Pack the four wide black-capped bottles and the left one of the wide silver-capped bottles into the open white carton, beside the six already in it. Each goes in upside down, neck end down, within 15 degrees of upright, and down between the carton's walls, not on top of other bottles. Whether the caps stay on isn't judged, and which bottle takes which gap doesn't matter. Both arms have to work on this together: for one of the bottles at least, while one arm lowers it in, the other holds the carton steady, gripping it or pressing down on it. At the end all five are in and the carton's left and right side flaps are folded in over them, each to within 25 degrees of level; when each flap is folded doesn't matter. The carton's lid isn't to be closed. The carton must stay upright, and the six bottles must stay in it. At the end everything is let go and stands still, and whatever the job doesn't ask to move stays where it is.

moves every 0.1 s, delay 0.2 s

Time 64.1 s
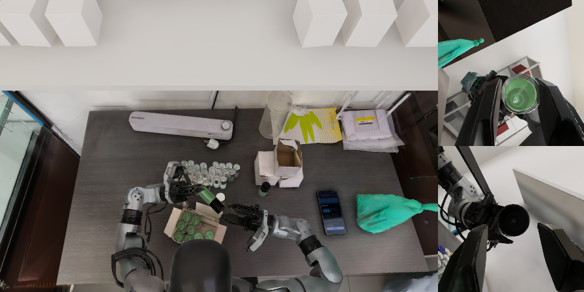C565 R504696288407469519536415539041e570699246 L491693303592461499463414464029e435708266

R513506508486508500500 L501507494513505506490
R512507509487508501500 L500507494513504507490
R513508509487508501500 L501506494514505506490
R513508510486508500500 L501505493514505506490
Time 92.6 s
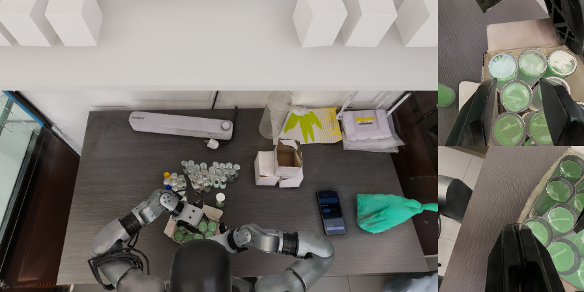C565 R490733264429567481475501597000e565694261 L489731282568564465454499411038e425695265

R498496499 L500497500
L500497501
L500497501
L500498502
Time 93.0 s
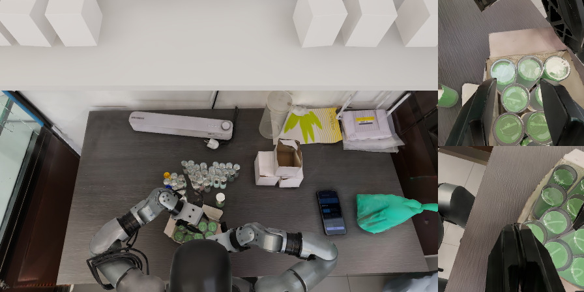C565 R490729264426565480475501597000e566692260 L489729282568564464454499411038e425694265

L500498501
hold
hold
hold
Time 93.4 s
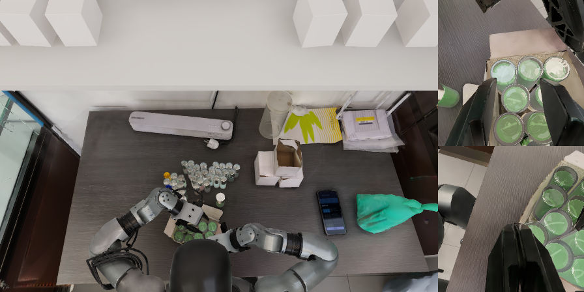C565 R490729263426564480475501597000e566692260 L489728282568564465454500411038e425694265

hold
R503499502501503501500 L495500502500498500462
R506498505501505501500 L489499503500496499462
R507497507501507501500 L486499503500495498477
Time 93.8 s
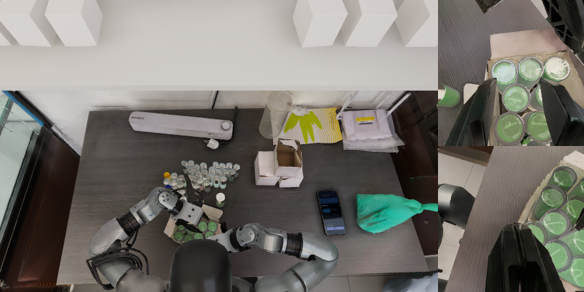C565 R490729263426564480475501597000e567692259 L489728283568564465455500411030e425693265

R507496507500508502500 L486499502499495498500
R507496506499508502500 L486498503499494498500
R507496507500508502500 L485499503499494498500
R507496507500508502500 L485499503500494498500
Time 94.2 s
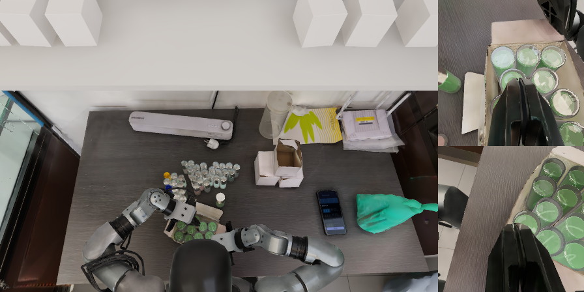C565 R493729266424563487483500599000e569690256 L484728284571563469460500408000e422692261

R508497507500509502500 L486500504500494498500
R508497507500508502500 L486500504500494498500
R507497507500508502500 L485500504499494498500
R507497507500508502500 L485500504499494498500
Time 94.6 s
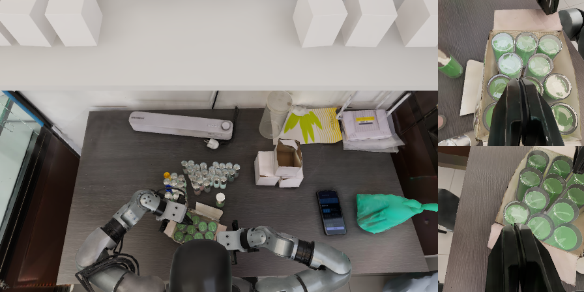C565 R496728268422562495493500600000e572688251 L479727285574562474467500406000e419691257

R508498507500509502500 L485501504499493498500
R509498508500509502500 L484501504500493498500
R508498508500509502500 L484501504500493498500
R508498508500509502500 L484501504500494498500
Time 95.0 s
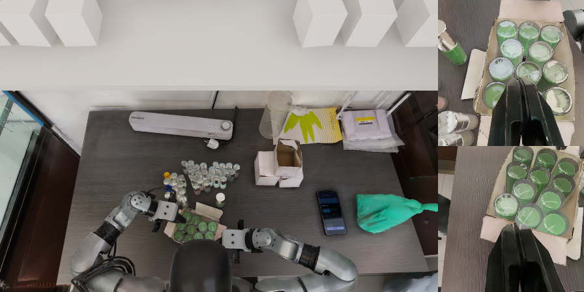C565 R499728270421561503503499600000e573685248 L473727286577561480474500403000e417689254

R509499509500509502500 L484502504499494498500
R509500509500509502500 L484502504499493498500
R509500509500509502500 L484503504499493499500
R510500509500509502500 L483503504500493499500
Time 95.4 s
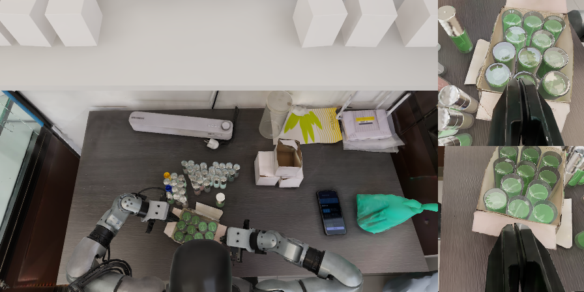C565 R502727272420559510512499599000e575682244 L468728287580559485482500402000e416688251

R510500509500509502500 L483503504500493499500
R510501509500509502500 L483503504499493498500
R510501509500509501500 L483504504499494498500
R510502509500510501500 L483504504499493499500
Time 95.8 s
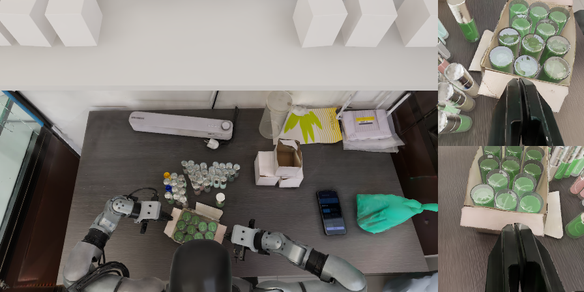C565 R505727275420557518522500598000e575679242 L462728289581558491489500401000e415687249

R510502509499510501500 L482504504500493499500
R509507506499507501500 L486509502500495499500
R508512503500503500500 L490513502
R505517501 L495517500
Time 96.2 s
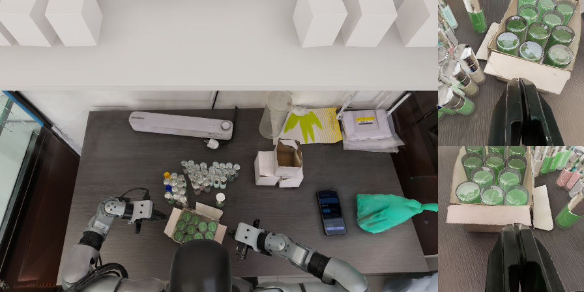C565 R507728277421556526532500595000e575678241 L457729290583556497496500400000e414687248

R503519500 L497520498
R499518501 L500520496
R497518501 L502519495
R493516503 L505516494
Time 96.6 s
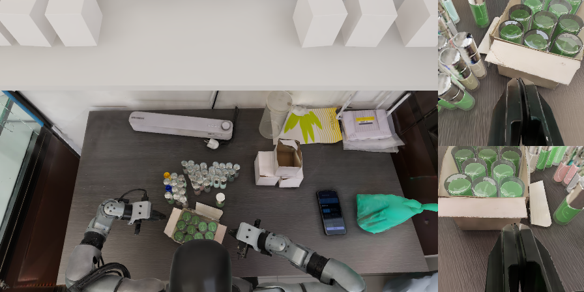C565 R508732278421554528533500594000e575682240 L457734291584554498497501400000e415690248

R491514503 L507514493
R494511503 L507511493
R496509501498501498500 L506509493
R496506502 L505506494
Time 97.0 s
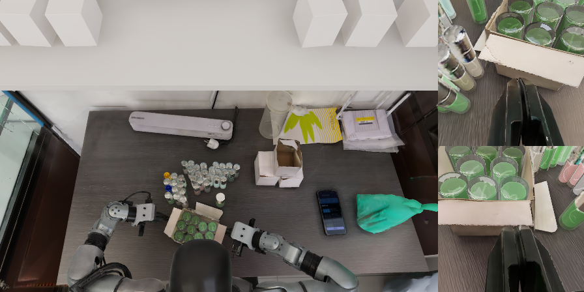C565 R504736279421554528533500594000e574689242 L459737290584555499498502400000e415692248

R497499501 L503500494
R498492500 L502494494
R499487498 L503489495
R499485500 L504486496
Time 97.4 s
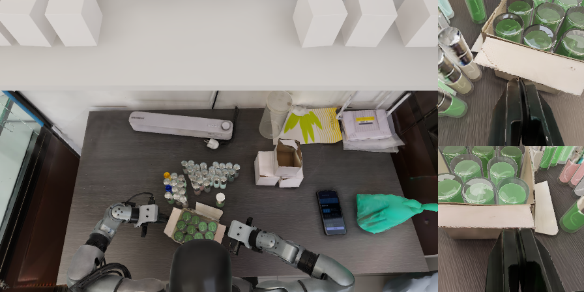C565 R502736280421555528533500594000e573691244 L460738289583556500499501400000e415691248

R499489500 L505486496
R499494500 L506488496
R495495501 L509490495
R491494503 L511492495
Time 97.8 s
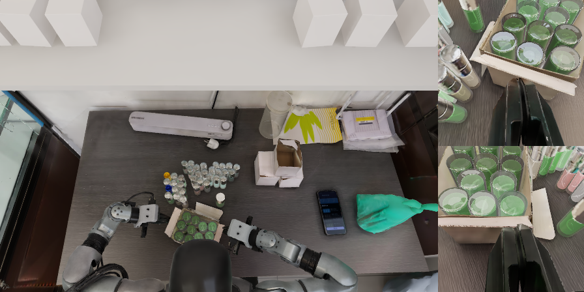C565 R502732280421555528533500594000e574688244 L462733288583556498497501400000e414688247

R488496504 L513496494
R487499504 L513499494
R489506503 L512505494
R491511503 L511509495
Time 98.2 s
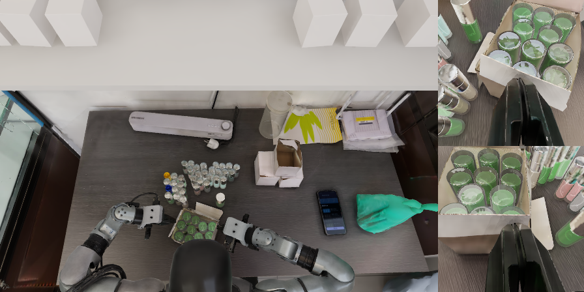C565 R498729282421554528533499594000e573690247 L466729287583555498497501400000e414686246

R494513503498501498500 L508511495
R496513503 L505512495
R499510502 L502509496
R501506501 L500508496
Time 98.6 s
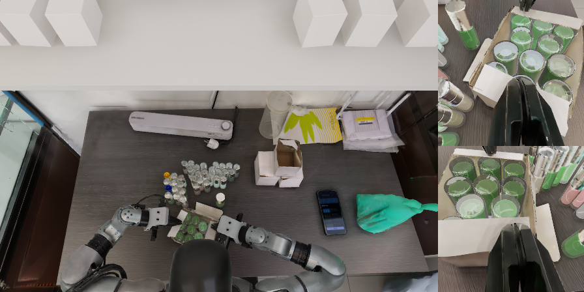C565 R494731282421554527533501594000e570694250 L470730286584555499498501400000e414686247

R504496500 L498498495
R505487499 L497488496
R513474495499501499530 L487476497498500501530
R519465492499500500530 L479467499498500500530
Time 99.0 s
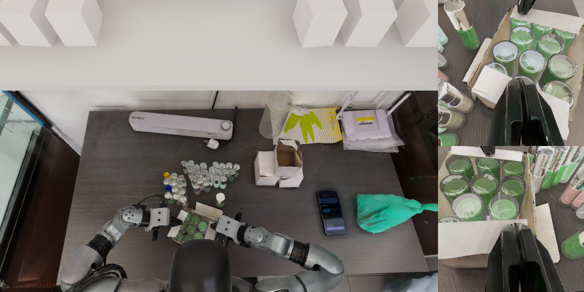C565 R494732283421555528533500594000e570694250 L470730285583556499498501400000e414686246

R525465489500500501540 L471469500498500500540
R525467487500499503534 L468472501499500499534
R514477492501499504522 L477484501500499499521
R500483499502498505508 L489493501500499499507
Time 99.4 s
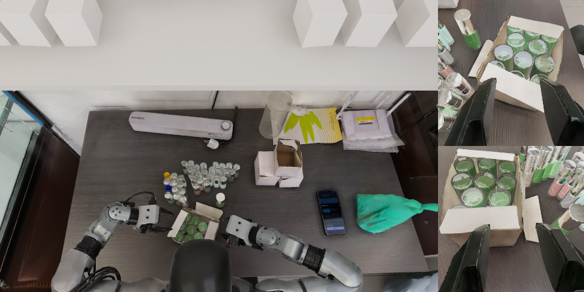C565 R504723280424559528535500594045e574680245 L463720285582557497497500400046e414678243

R494491502502499504500 L497500500
R500499502 L497502500
L498502500
R502501501 L498502500
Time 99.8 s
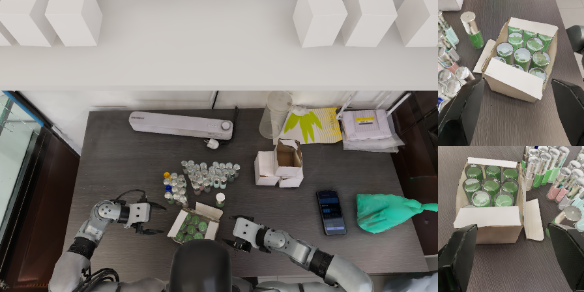C565 R505718279422556527533500594060e574670241 L459716285583556497496500400059e414676242

R502501501 L498502500
R501500501 L498502500
R501500501
hold
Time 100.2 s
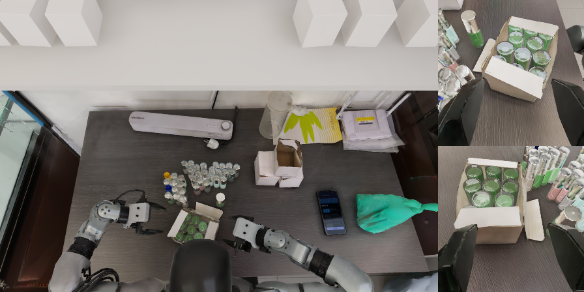C565 R505718278422556527533500594060e574670241 L459717285583556498497500400059e414676242

hold
hold
hold
hold
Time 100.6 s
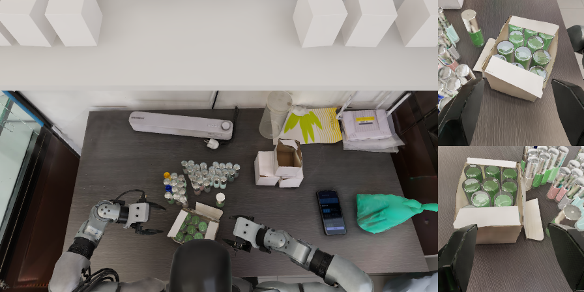C565 R505718279422556528534500594060e574670241 L459717285583556498497500400059e414676242

hold
hold
hold
hold
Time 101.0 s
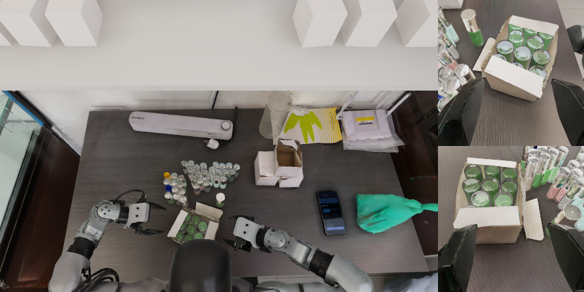C565 R505718279422556528534500594060e574670241 L459717285583556498497500400059e414676242

hold
hold
hold
hold
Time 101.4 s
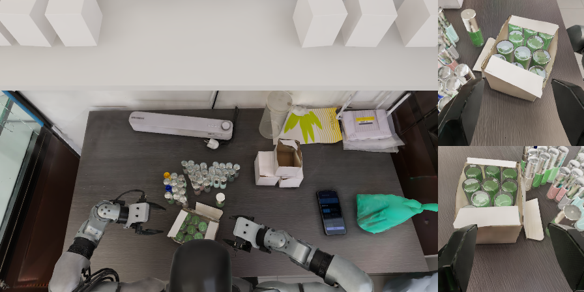C565 R505718279422556528534500594060e574670241 L459717285583556498497500400059e414676242

hold
hold
hold
hold
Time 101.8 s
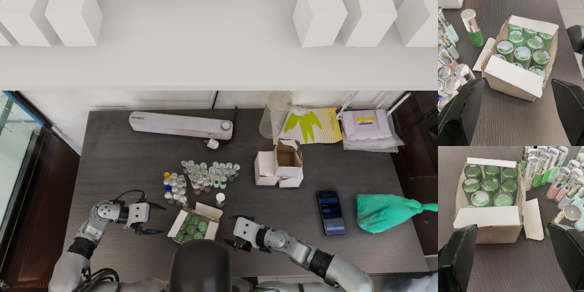C565 R505718279422556528534500594060e574670241 L459717285583556498497500400059e414676242

done
